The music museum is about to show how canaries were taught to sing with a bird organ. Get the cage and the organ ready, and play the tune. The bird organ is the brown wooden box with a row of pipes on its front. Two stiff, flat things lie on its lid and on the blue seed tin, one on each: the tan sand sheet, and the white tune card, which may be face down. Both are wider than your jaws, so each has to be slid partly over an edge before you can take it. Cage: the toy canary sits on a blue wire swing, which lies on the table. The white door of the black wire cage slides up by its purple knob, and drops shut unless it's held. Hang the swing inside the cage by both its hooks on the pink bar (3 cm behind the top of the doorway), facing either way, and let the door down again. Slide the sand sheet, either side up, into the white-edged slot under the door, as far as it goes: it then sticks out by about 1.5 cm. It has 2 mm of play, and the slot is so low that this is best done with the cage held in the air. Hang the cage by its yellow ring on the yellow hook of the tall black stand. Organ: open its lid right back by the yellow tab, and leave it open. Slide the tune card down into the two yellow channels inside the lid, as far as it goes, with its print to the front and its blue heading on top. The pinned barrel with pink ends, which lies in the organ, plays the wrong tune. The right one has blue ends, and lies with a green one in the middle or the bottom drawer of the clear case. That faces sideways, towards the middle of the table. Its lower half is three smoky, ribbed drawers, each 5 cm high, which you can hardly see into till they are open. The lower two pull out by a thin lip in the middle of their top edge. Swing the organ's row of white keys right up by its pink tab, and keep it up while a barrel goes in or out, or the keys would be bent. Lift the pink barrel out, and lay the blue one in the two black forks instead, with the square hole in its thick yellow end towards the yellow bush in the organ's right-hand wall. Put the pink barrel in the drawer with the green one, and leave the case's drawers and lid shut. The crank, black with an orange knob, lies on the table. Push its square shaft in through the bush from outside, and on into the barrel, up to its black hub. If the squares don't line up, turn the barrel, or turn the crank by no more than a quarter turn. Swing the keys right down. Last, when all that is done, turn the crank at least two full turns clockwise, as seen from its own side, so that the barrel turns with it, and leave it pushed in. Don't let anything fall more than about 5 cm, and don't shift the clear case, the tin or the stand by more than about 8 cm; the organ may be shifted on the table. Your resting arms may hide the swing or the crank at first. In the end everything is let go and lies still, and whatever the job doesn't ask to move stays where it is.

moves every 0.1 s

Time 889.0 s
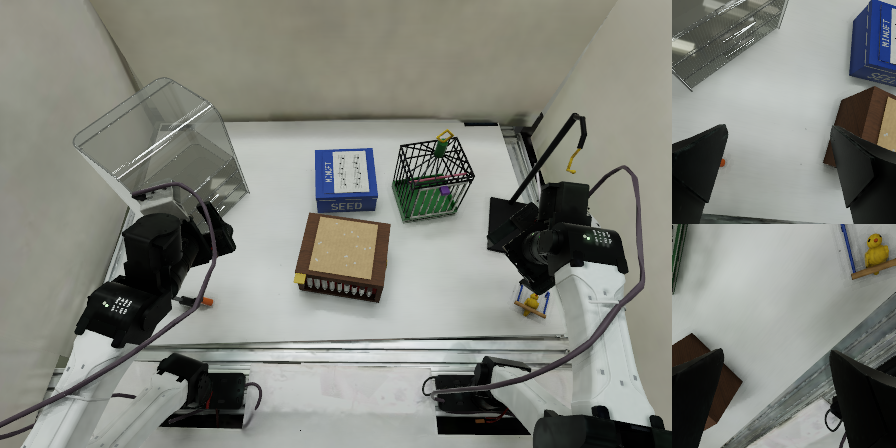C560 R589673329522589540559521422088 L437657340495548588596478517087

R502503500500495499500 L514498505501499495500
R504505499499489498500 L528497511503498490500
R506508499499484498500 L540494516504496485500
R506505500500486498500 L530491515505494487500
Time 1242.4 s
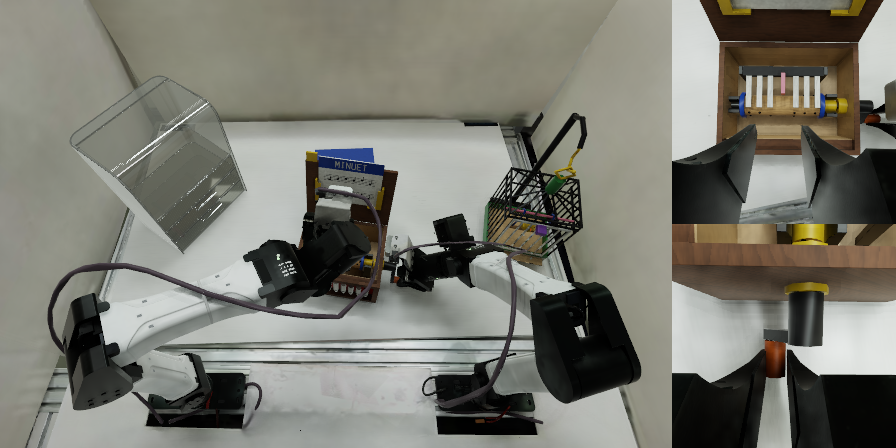C560 R536710333429569515519499598015 L498666338515557581598500482037

R499487471494502500490
R499475479496502500490
R499466488498501500490
R501465501499500501490
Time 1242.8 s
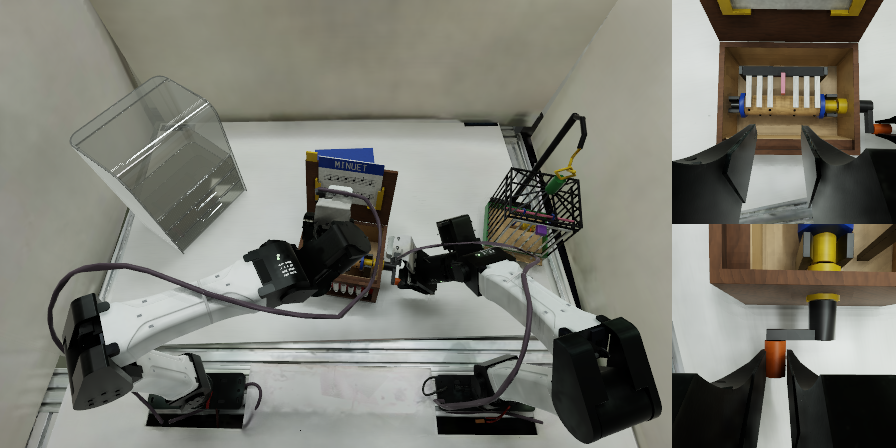C560 R535701330429568516520497598015 L498666338515557581598500482037

R503468511498499501490
R504476521499499502490
R504482526498498503490
R503492531500498504490
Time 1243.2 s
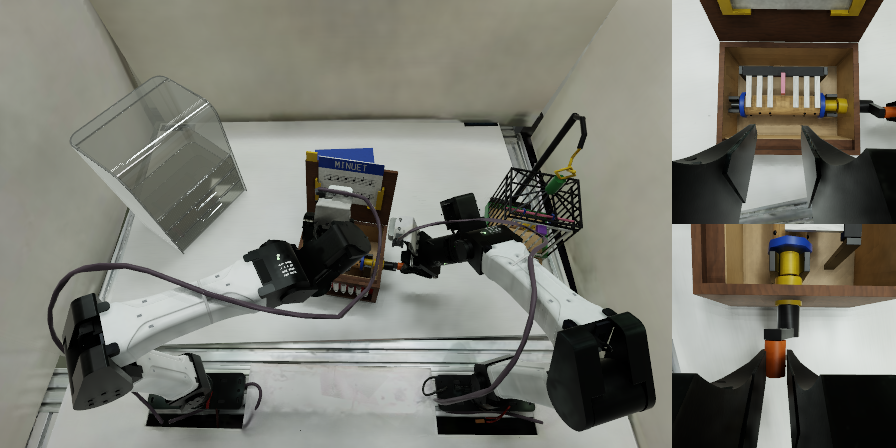C560 R536694337429569516519498598015 L498666338515557581598500482037

R503495541504498505490
R502497536507499504490
R501505535507499504490
R501511536508500504490
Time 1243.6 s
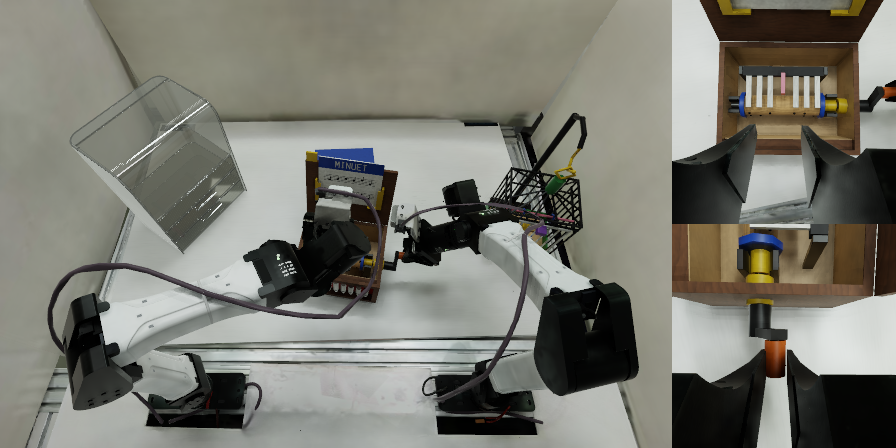C560 R538695343428568514519499598015 L498666338515557581598500482037

R501525531507501503490
R501536524506501503490
R499528516506500503490
R497527505506501502490
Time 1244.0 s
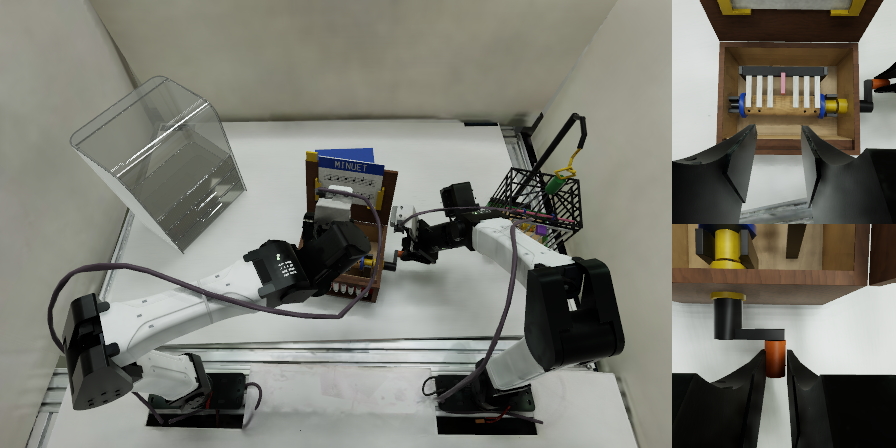C560 R539704347428568515519499598015 L498666338515557581598500482037

R494525496505502502490
R494526484503503501490
R493524474500503501490
R493513464498503501490
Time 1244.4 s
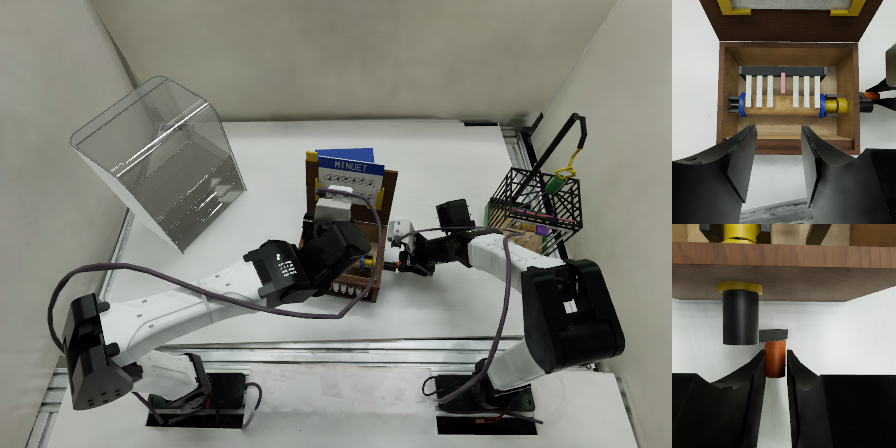C560 R538711342429568516519497598015 L498666338515557581598500482037

R493504459497503501490
R495493456494502501490
R497485458493502500490
R498474473495502500490
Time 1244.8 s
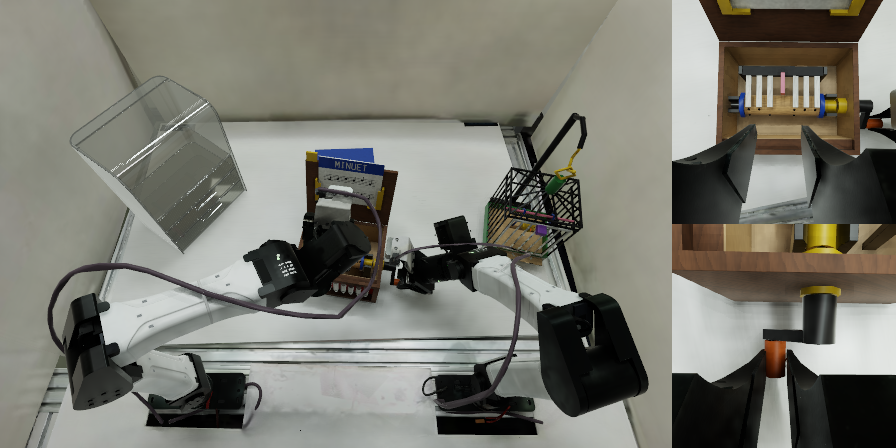C560 R535708331428568515519499598015 L498666338515557581598500482037

R499467485498502500490
R501467499498501501490
R503467508498499501490
R504474518498499502490
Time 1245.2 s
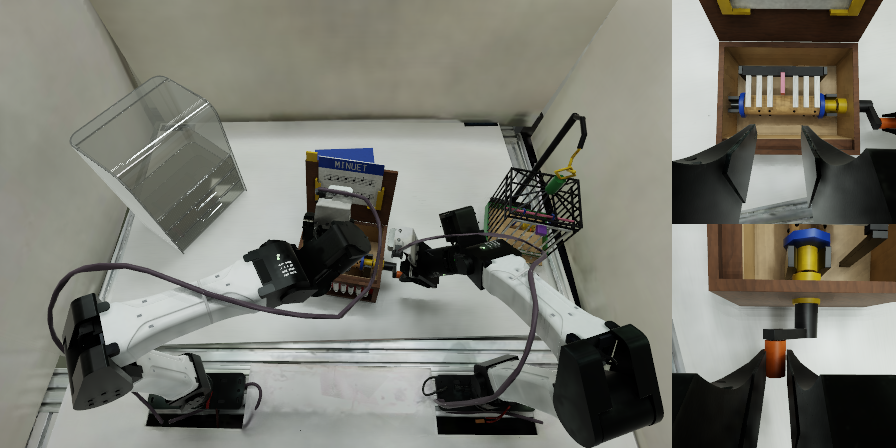C560 R536696333429568518520495598015 L498666338515557581598500482037

R504481522498498503490
R502490514497498503490
R502493518500498503490
R502495521502499503490
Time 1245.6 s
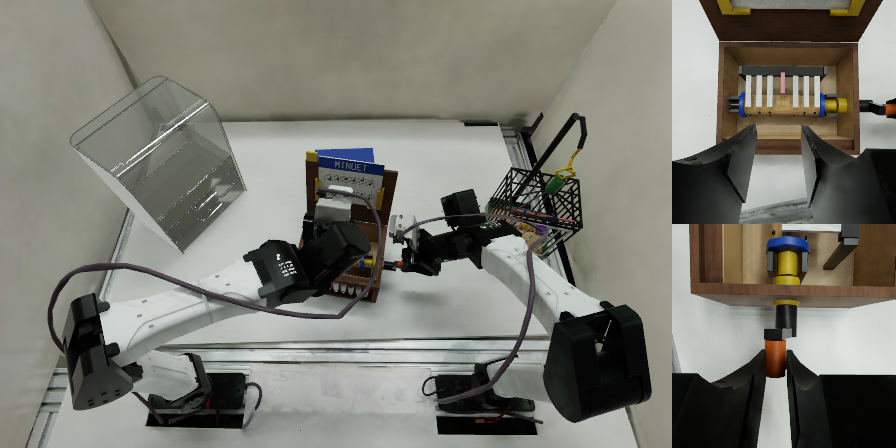C560 R536694337429569514518499598015 L498666338515557581598500482037

R502496526503500503490
R502497527504500503490
R501497522505500503490
R501500518505500503490
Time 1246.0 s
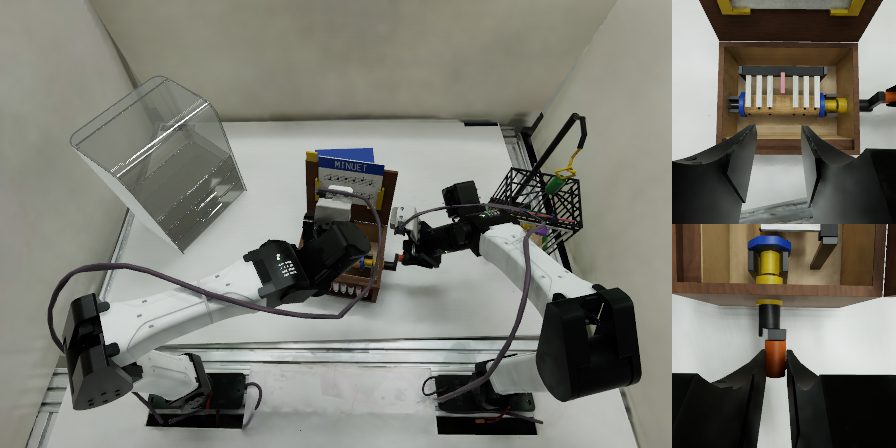C560 R537694341428569513518500598015 L498666338515557581598500482037

R501502516504500503490
R501505516504501503490
R501507517503501502490
R501509515503501502490
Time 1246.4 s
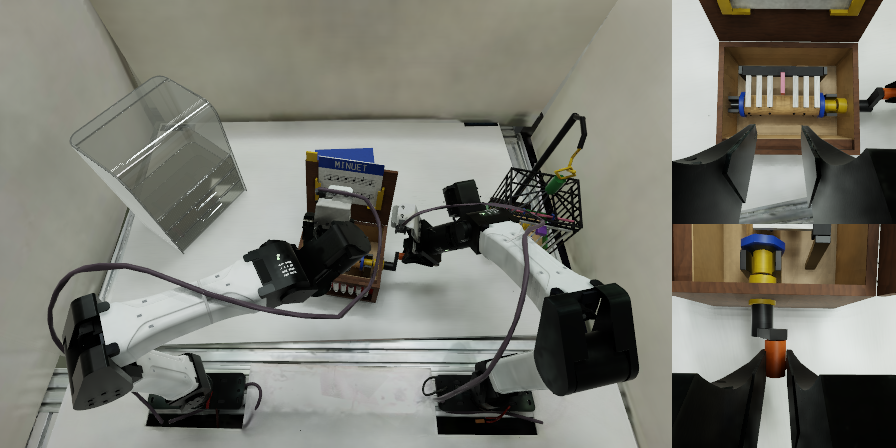C560 R538695342428568514519500598015 L499666338515557581598500482037

R501510514
R501509511
R500507509
R500506507
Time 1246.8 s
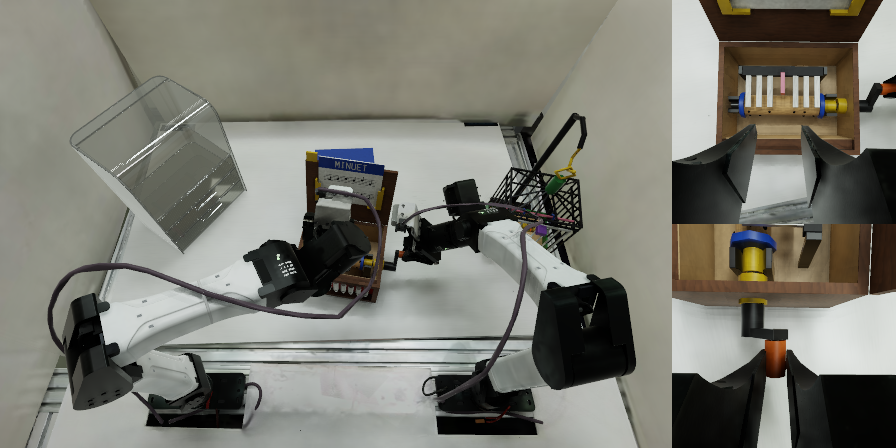C560 R538696344428568514519499598015 L499666338515557581598500482037

R500505506
R500505506
R500505506
R500505506
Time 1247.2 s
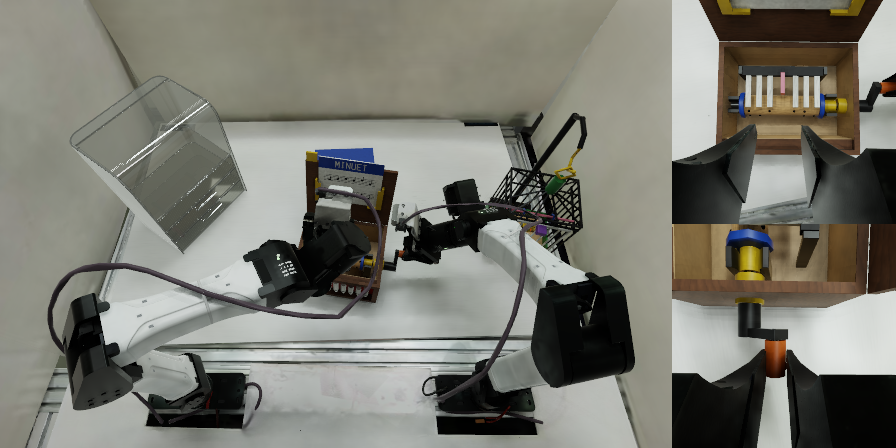C560 R538697345428568515519499598015 L499666338515557581598500482037

R499503504
R499501502
hold
hold
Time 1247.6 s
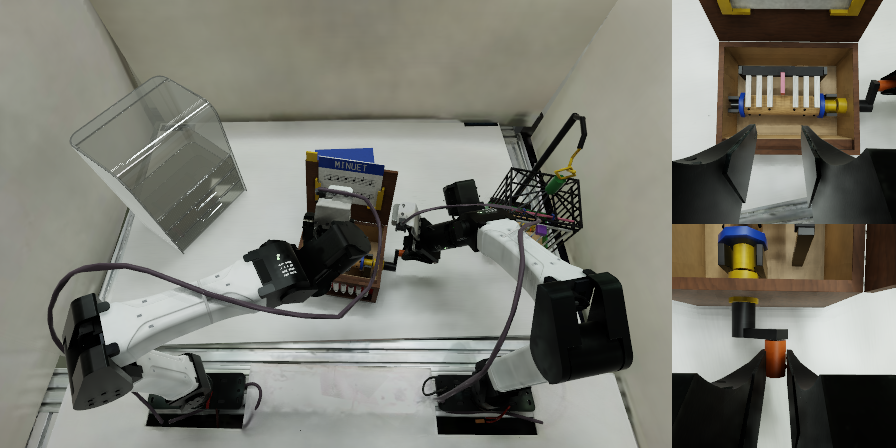C560 R538698346428567515519498598015 L499666338515557581598500482037

hold
R499499499
R499498499
R499498499
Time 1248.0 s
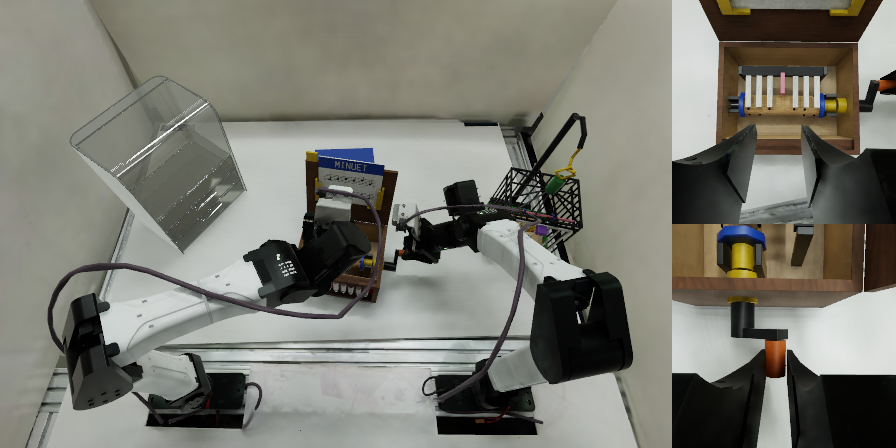C560 R538698346428567516519498598016 L499666338515557581598500482037

R499498499
R499498499
R499498499
R499497501500500500526
R499496503501500501526
R499497501500500500524
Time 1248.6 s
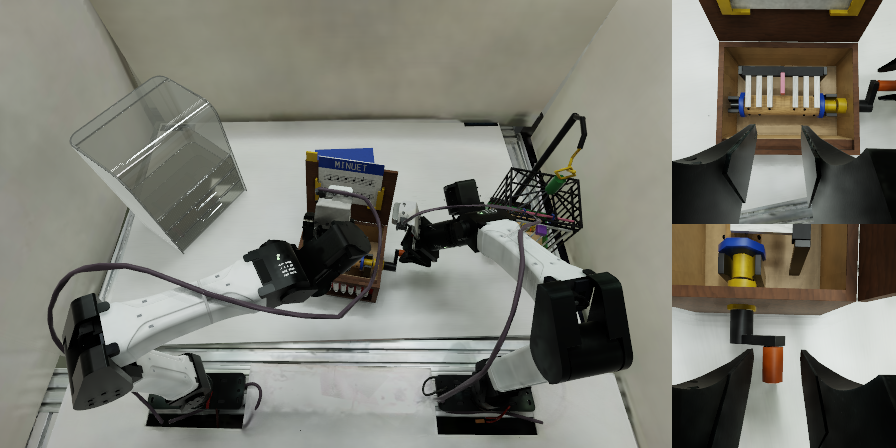C560 R537696347425564516518496598039 L499666338515557581598499482037

R503501498498501497500
R512498491496501495500
R519492485495500494500
R526486483495500494500
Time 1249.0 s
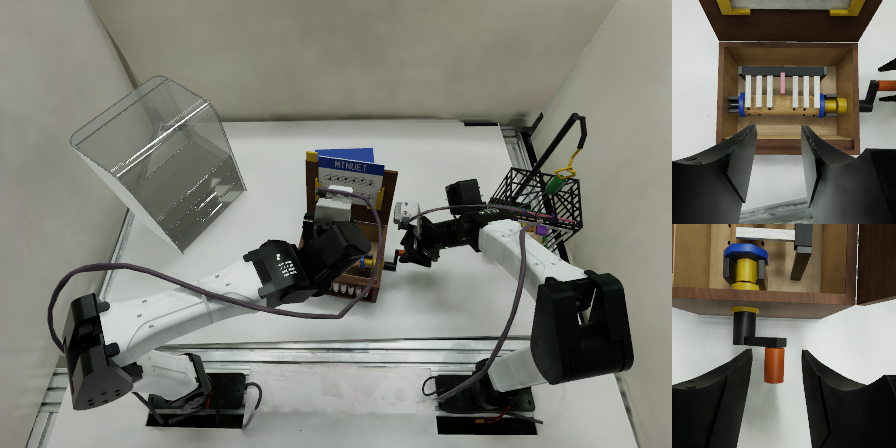C560 R537695346423562515517497598040 L499666338515557581598499482037

R531481482495500494500
R533479488496501494510
R535482491496502493510
R527490491495502493508
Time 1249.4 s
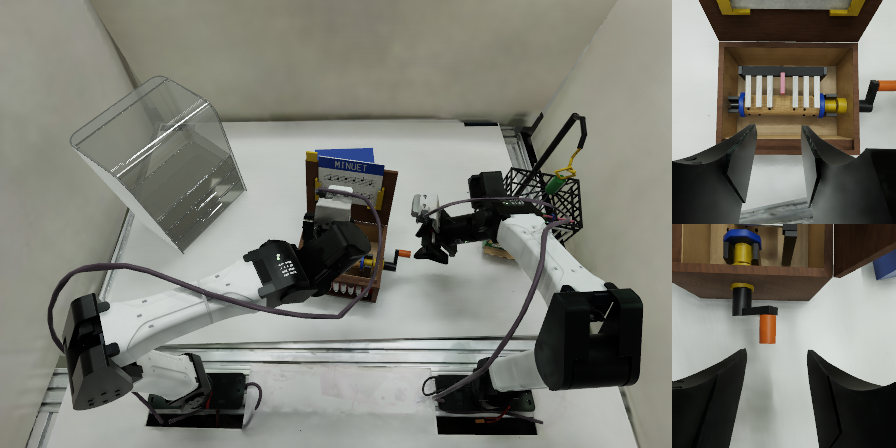C560 R545688347424562519519494598050 L499666338515557581598499482037

R518497488494501493500
R510502486493500494500
R508502487494500494500
R508502489494500494500
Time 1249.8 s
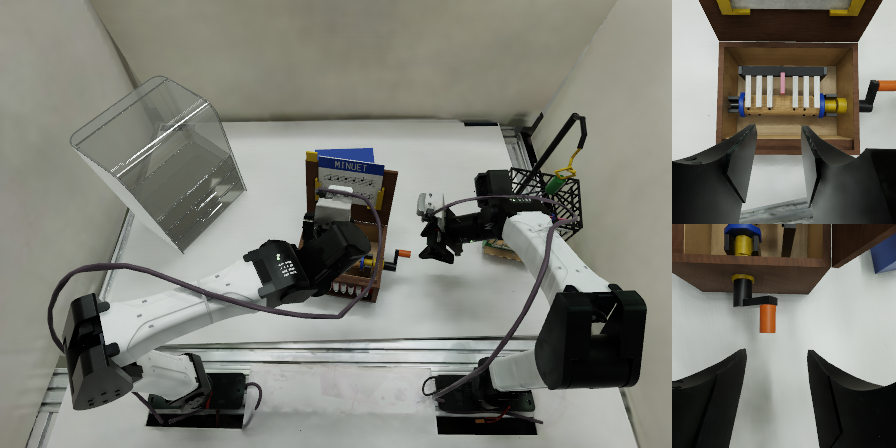C560 R547687346424562518519495598050 L499666338515557581598499482037

R508502490495500494500
R508502491495501494500
R507504492495501495500
R506504493496501496500
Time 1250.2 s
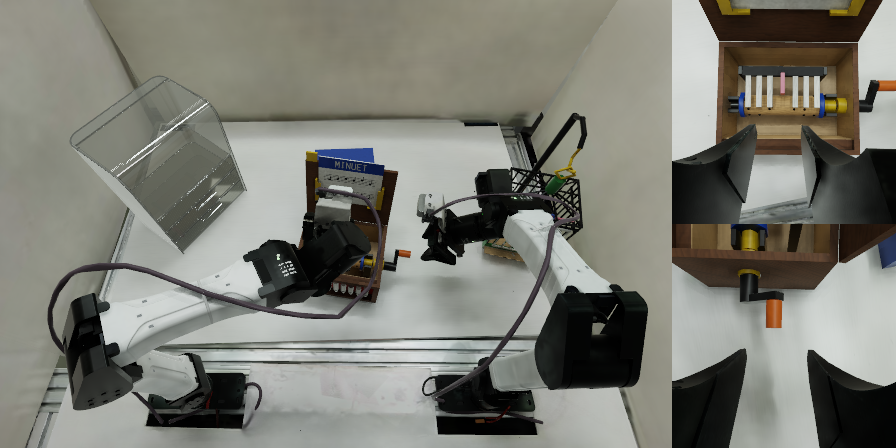C560 R548687344426565516518498598050 L499666338515557581598499482037

R504503496498501497500
R503502498
hold
hold
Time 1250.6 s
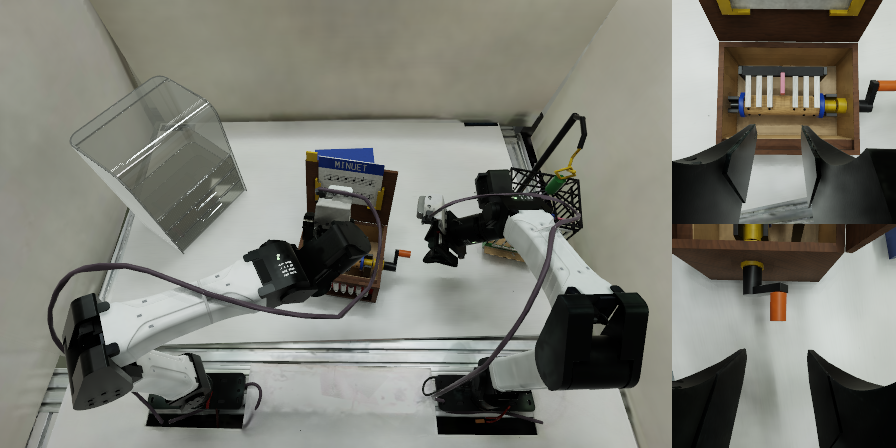C560 R549687343427567515519498598050 L499666338515557581598499482037

hold
hold
hold
hold
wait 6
